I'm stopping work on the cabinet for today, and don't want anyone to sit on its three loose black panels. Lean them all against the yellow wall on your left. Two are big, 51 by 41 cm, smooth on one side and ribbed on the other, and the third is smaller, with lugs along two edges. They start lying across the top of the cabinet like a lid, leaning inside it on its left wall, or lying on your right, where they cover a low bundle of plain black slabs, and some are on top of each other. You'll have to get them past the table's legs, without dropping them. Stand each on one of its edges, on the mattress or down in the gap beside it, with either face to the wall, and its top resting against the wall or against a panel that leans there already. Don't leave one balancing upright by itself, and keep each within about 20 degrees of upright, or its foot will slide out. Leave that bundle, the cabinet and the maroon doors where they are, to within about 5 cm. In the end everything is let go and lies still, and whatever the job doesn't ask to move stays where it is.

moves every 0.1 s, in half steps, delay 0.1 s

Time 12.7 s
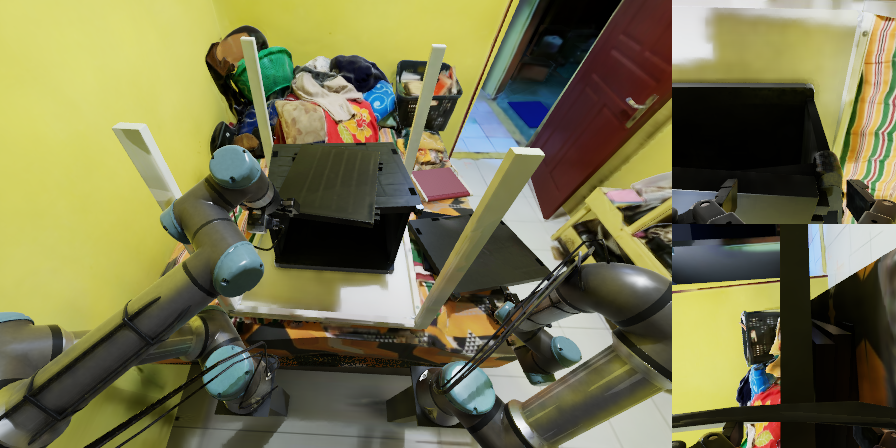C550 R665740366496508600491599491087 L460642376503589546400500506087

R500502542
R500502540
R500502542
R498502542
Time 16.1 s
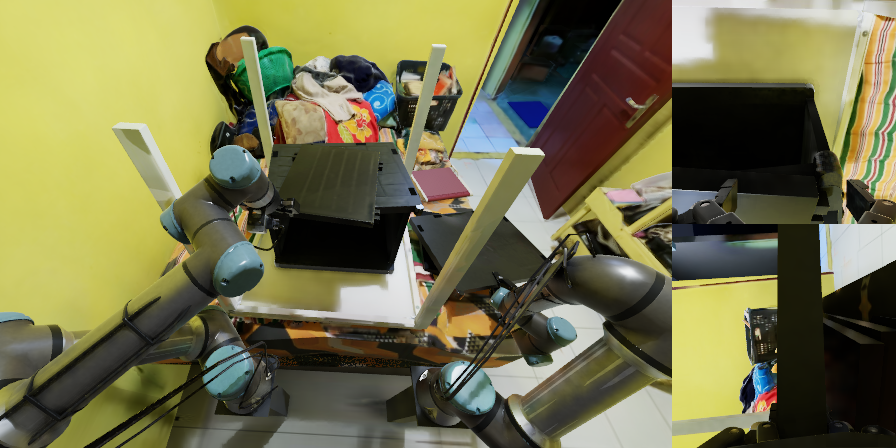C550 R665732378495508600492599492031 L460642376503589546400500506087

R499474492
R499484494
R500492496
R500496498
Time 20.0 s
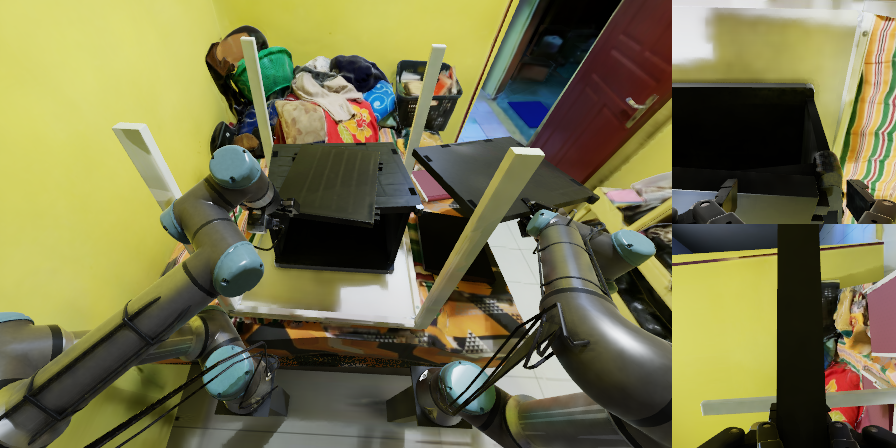C550 R656648402485502599493600497031 L460642376503589546400500506087

R405282512503488494490
R393274493505488493490
R412320489503490494490
R403310474503488494490
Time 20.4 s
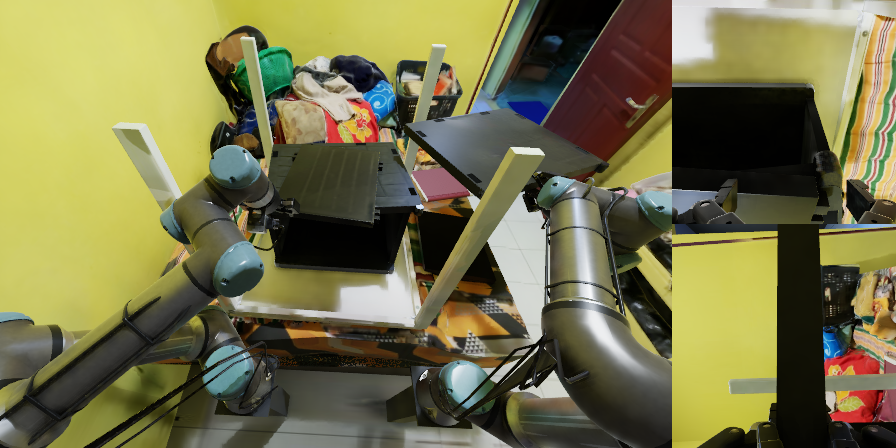C550 R645622405479501598496600498031 L460642376503589546400500506087

R401318462503490494490
R405328454503490494490
R419360456504492496490
R444404466502494496490
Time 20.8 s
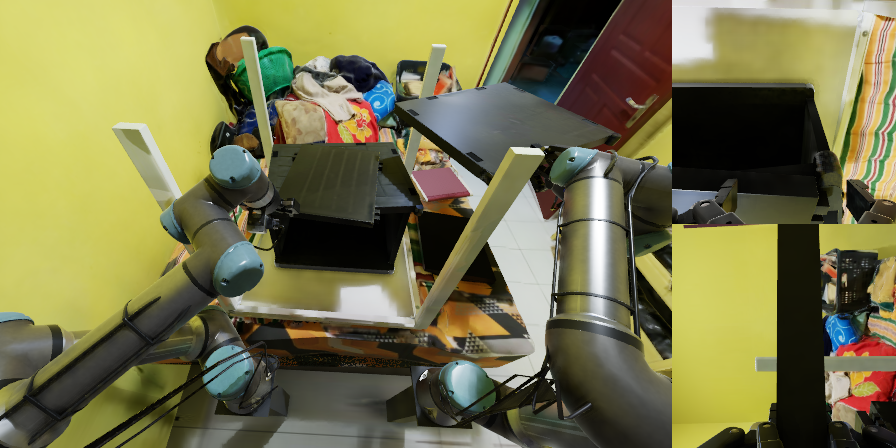C550 R634600402475500597499600499031 L460642376503589546400500506087

R467444477
R483470488
R491486495
R496494496
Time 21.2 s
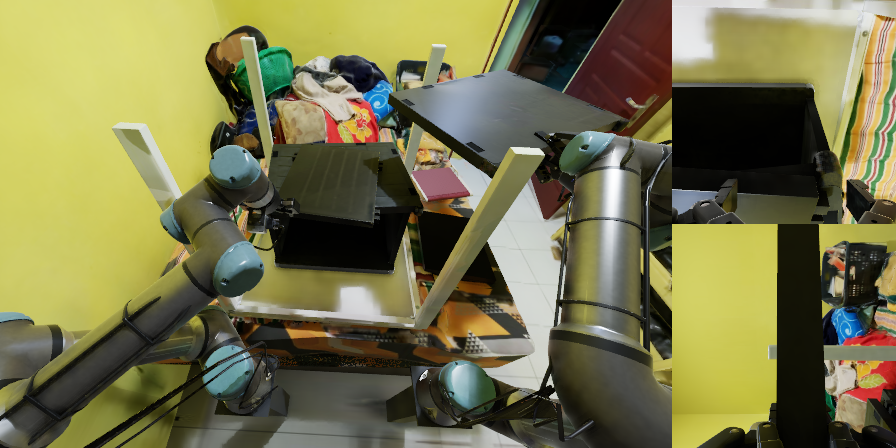C550 R629591398473500596500600500031 L460642376503589546400500506087

R498496498
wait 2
L504498504
L515492512504498496500
L535482524507496491500
L561470542512494485500
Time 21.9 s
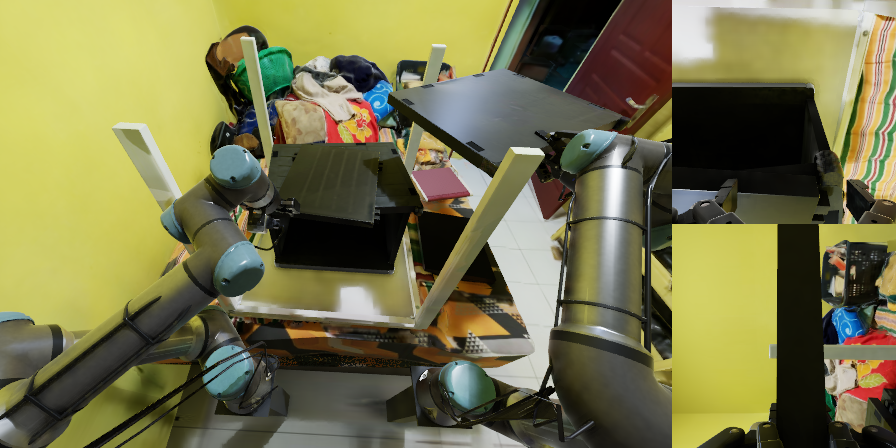C550 R628590398473500596500600500031 L460642377503588547400501506087

L586458557518492478500
L612446571523490469500
L635432582526488463500
L654422588529486455500
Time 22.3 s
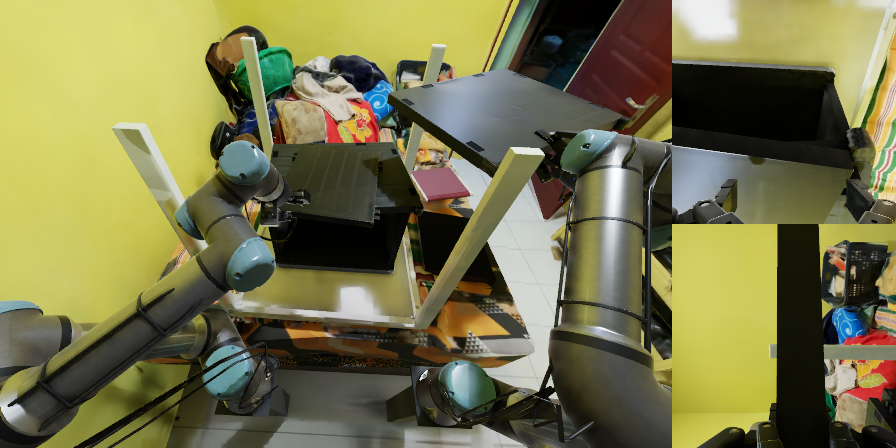C550 R628590398473500596501600500031 L469638383509585553400509503087

L673412592531484448500
L687402593532482442500
L698396588531482436500
L706392581531482430500
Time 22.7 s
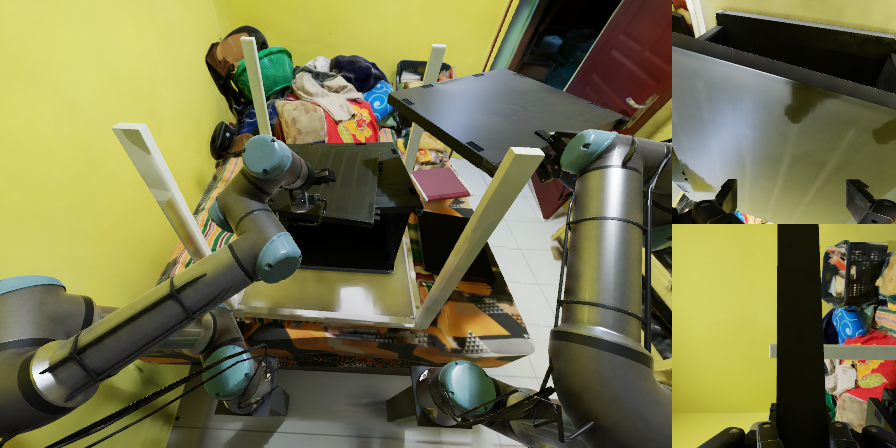C550 R628590398473500596501600500031 L489628394522574564404529499087

L711390572528482425500
L709390560526482419500
L706390549523484417500
L699394535521486413500
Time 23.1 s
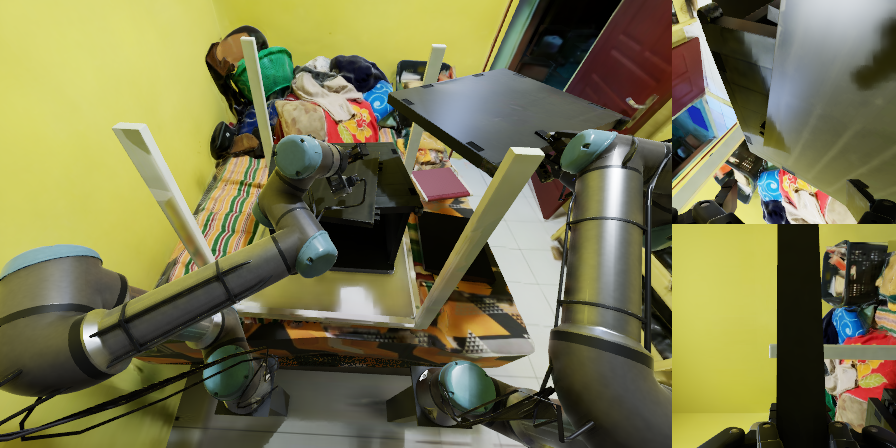C550 R628590398473500596501600500031 L514615404536556574418557498087

L689400522517488414500
L678410509513490414500
L663418499509492415500
L648430490507494417500
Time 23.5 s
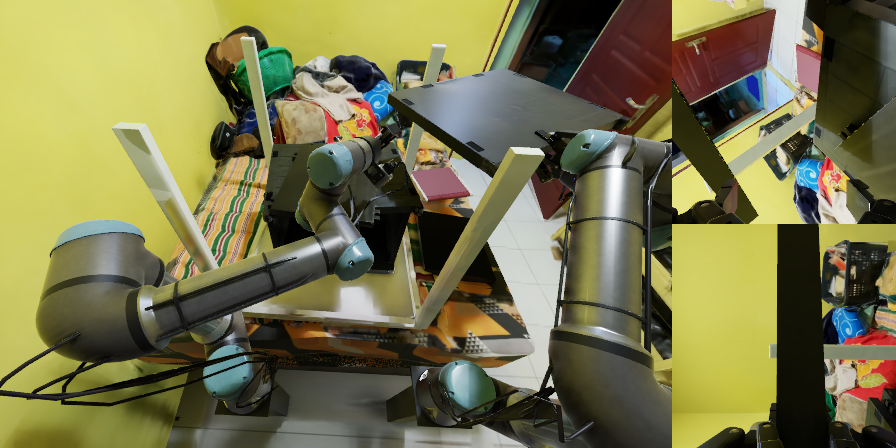C550 R628590398473500596501600500031 L538602407548535580443582499087

L631440484504496421500
L617450480502498427500
L600460477501498434500
L584468477500500440500
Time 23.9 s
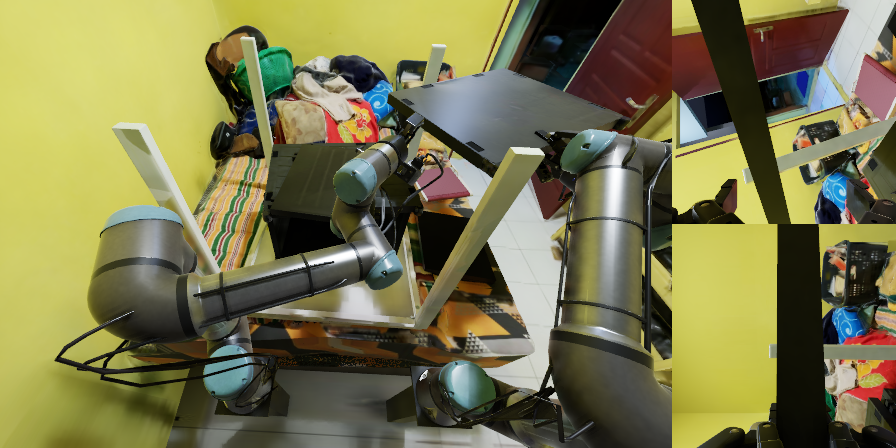C550 R628590398473500596501600500031 L554594406555515582473596500087

L568476479499500450500
L552482480500500460500
L537488486499500470500
L523494490500500482500
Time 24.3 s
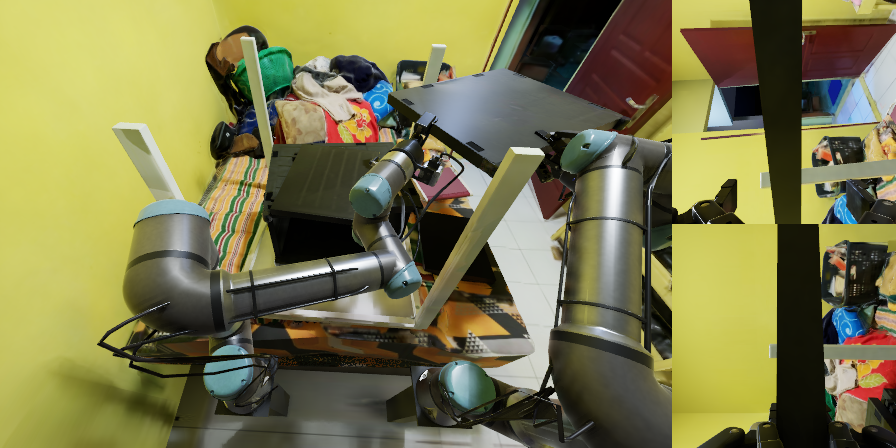C550 R628590398473500596501600500031 L563591403557503582495600500087

L514496495499500488500
L508498497
L504500498
hold
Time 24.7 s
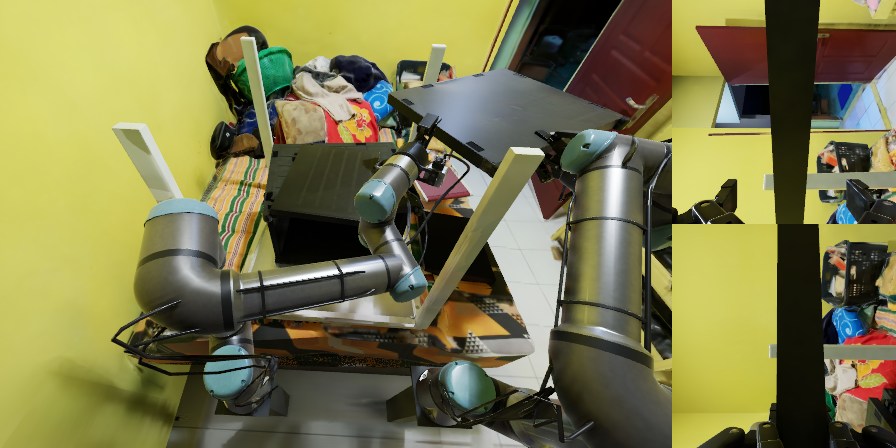C550 R628590398473500596501600500031 L565591402557500582501600500087

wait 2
L518500522
L547500567498502496500
L562500592497502494500
L553500583497502494500
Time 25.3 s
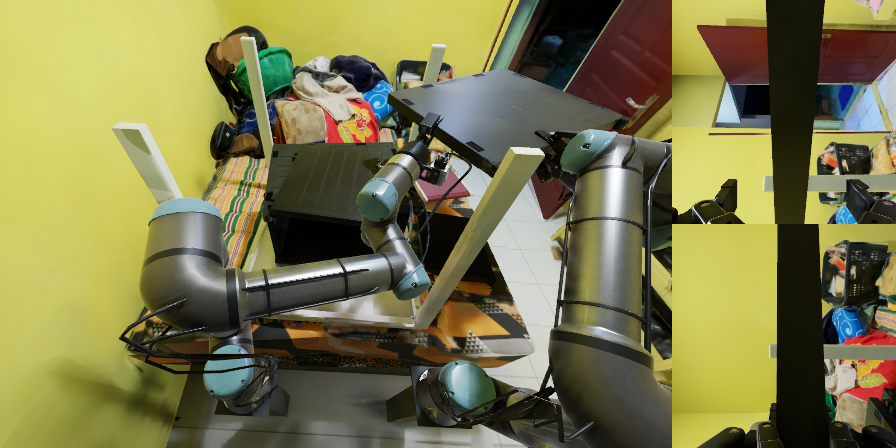C550 R628590398473500596501600500031 L567591405557499582502600499087

L537500560
L520500536
L510500519
L503500510
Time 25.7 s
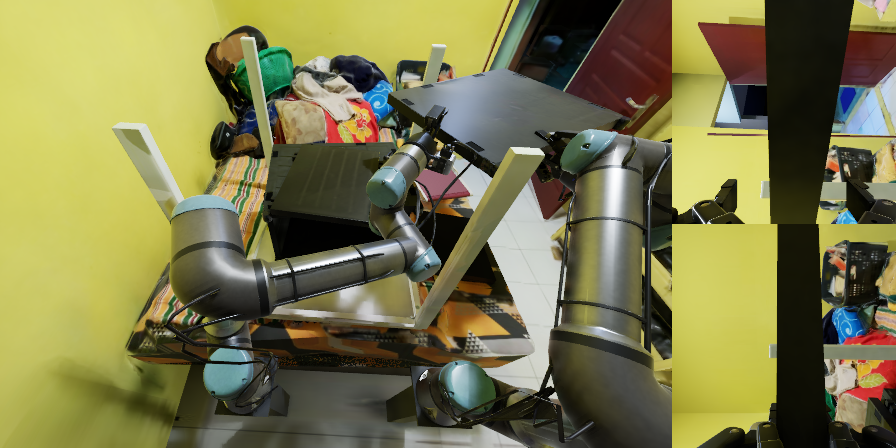C550 R628590398473500596501600500031 L573591413558499582504600499087

L500500504
hold
hold
hold
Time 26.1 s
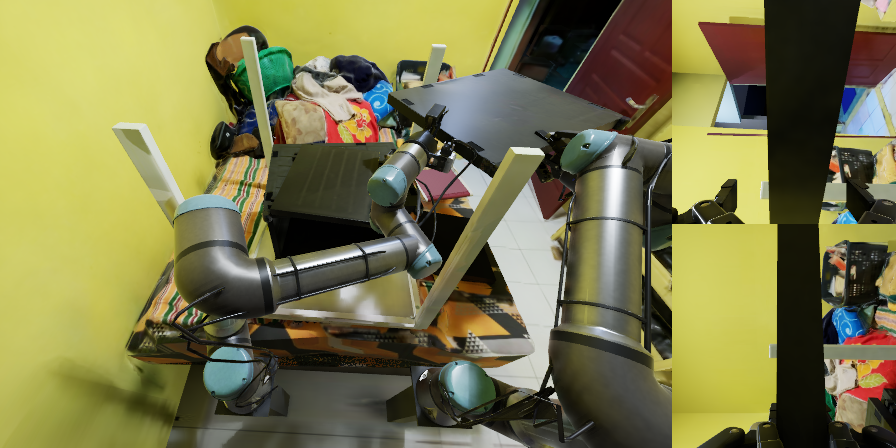C550 R628590398473500596501600500031 L573591414558499582504600498087

hold
L498500498500500502460
L498500498500500502460
L498498498500500500460
hold
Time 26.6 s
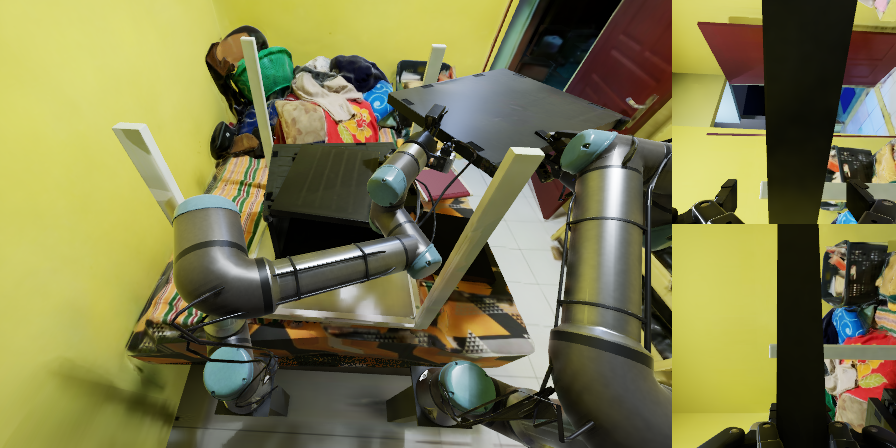C550 R628590398473500596501600500031 L573591414558499582504600498081

L500498498500500500460
L500498498500500500460
L500498498500500500460
L500498498500500500460
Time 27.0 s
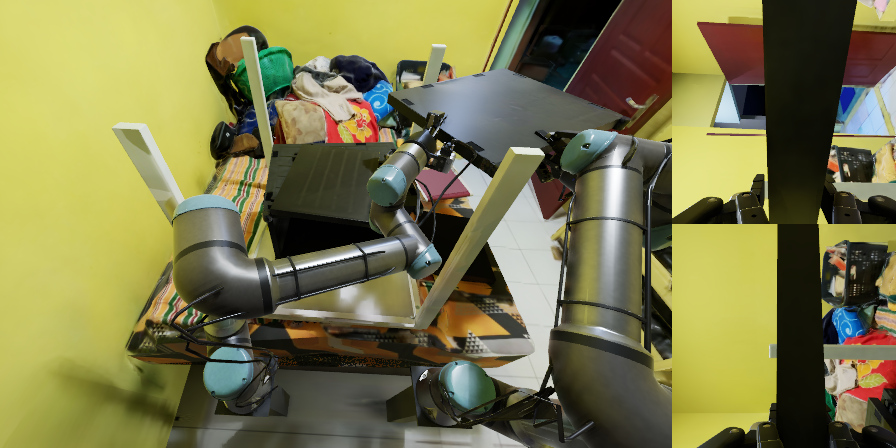C550 R628590398473500596501600500031 L573591414558499582504600498043

L500498498500500500461
L500498500500500500468
L500500500500500500468
L500500500500500500468
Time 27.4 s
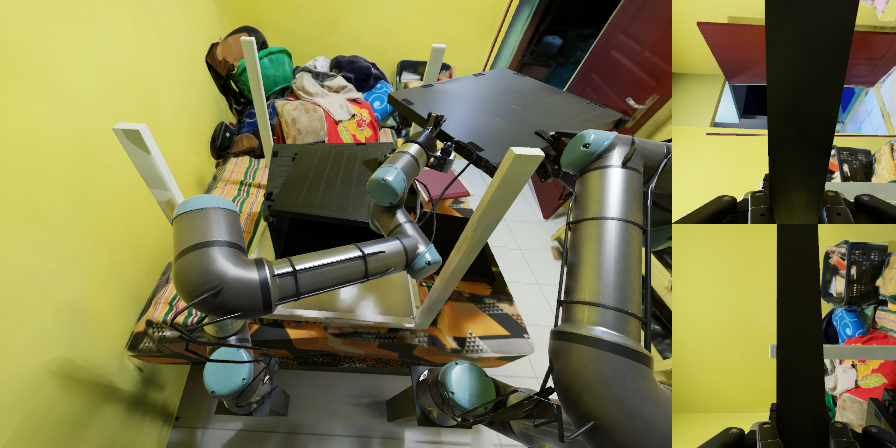C550 R628590398473500596501600500031 L573591414558499582504600498032

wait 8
R500500500500500502540
R500500500500500502540
R500500500500500502540
R500500500502500500540
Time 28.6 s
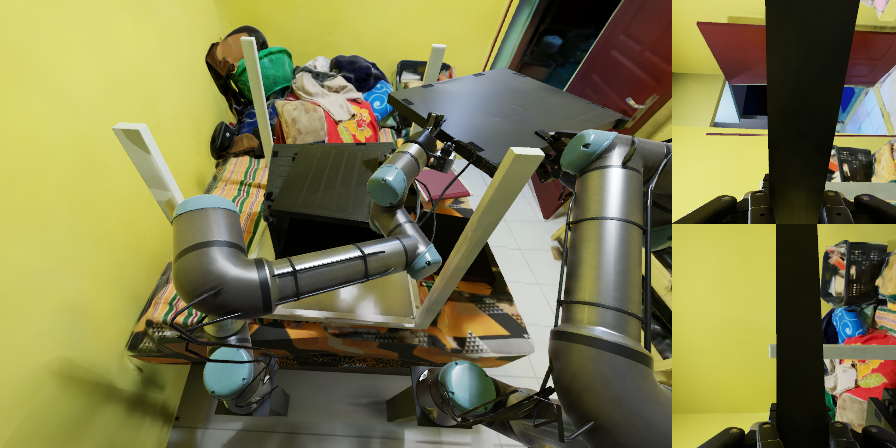C550 R628590398473500596500600500034 L573591414558499582504600498032

R500500500502500500540
R500500498500500500533
R500500500500500500518
R500500500500500500517
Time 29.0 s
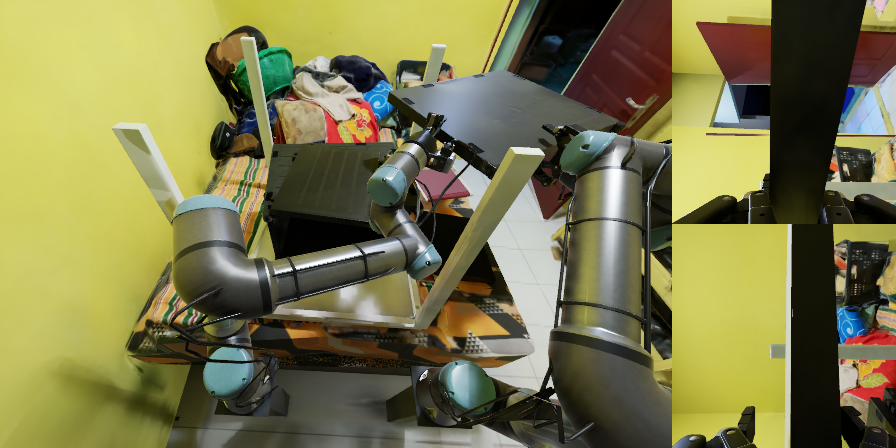C550 R628590398473500596500600500074 L573591414558499582503600498032

R500500500500500500511
R500500500
hold
hold
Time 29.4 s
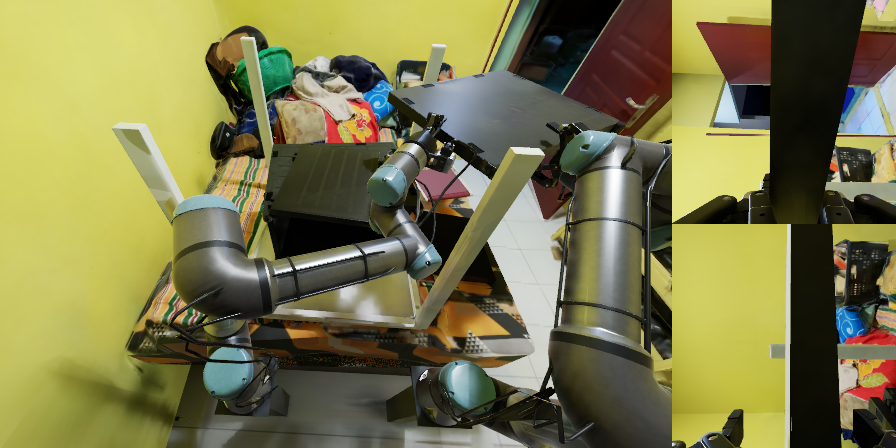C550 R628590398473500596500600500087 L573591414558499582504600498032

R514498460
R535494390
R541492353
R535494370
R520496407
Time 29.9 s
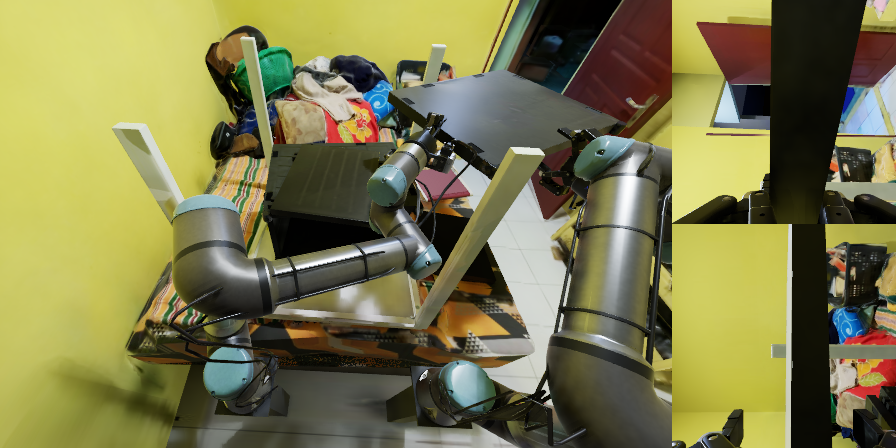C550 R631589389473499596500600501087 L573591414558499582504600498032

R510498447
R505500473
R503500488
R501500494
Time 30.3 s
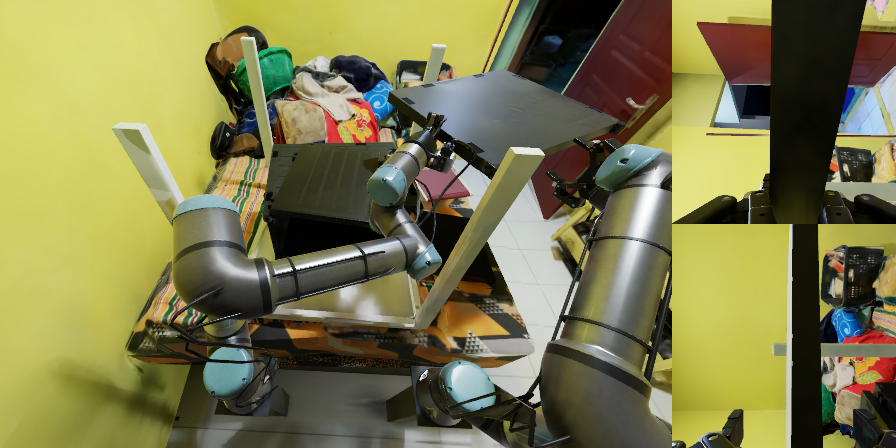C550 R633589380473499596500600501087 L573591414558499582504600498032

hold
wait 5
L486486503
L447452510
L385404514500502500490
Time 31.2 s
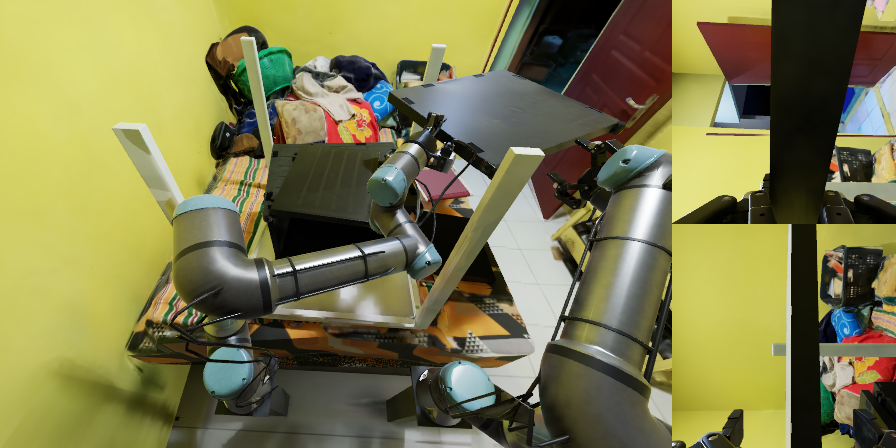C550 R633589379473500596500600500087 L573591414558499582503600498032

L306346512498504500490
L326366508
L268340492
L322382487
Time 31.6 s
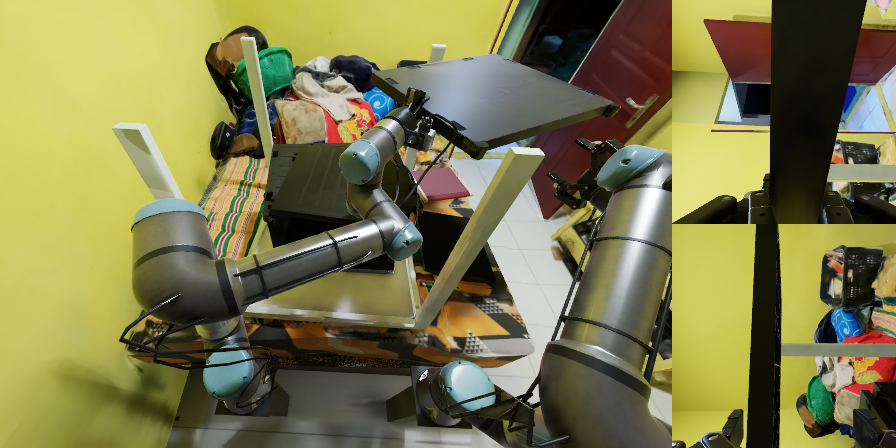C550 R633589379473500596500600500087 L556576416559500581503600498032

L261358461498504502490
L313392461
L251374426496504502490
L306406436
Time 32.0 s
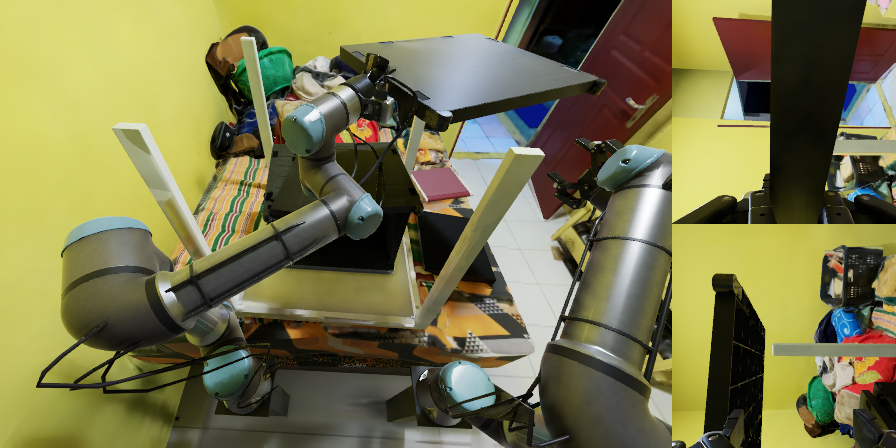C550 R633589379473499596500600500087 L530560413560501580503600497032

L253394393496504502490
L310422411
L269418368496504502490
L326442392
